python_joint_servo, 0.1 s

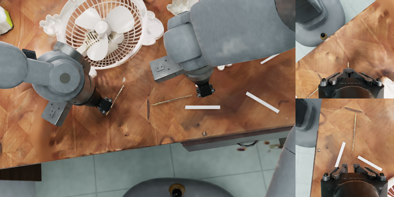R joints -139 -73 61 102 55 -26 -25, 387 -134 48, 0 1 -100, 94 33 0, 16. L joints 143 65 -66 -112 30 -20 38, 338 118 47, 0 1 -100, 45 89 1, 1. Camera 152 -196 868, 25 24 -94, 5 -97 -23
right.servo_j([-2.421, -1.279, 1.061, 1.786, 0.953, -0.456, -0.441])
right.gripper.move(0.016)
left.servo_j([2.500, 1.135, -1.153, -1.957, 0.515, -0.349, 0.661])
left.gripper.move(0.001)

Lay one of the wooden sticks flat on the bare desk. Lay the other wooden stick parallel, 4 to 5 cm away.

right.servo_j([-2.392, -1.233, 0.992, 1.770, 0.886, -0.374, -0.470])
right.gripper.move(0.017)
left.servo_j([2.518, 1.207, -1.187, -1.874, 0.557, -0.434, 0.613])
left.gripper.move(0.000)
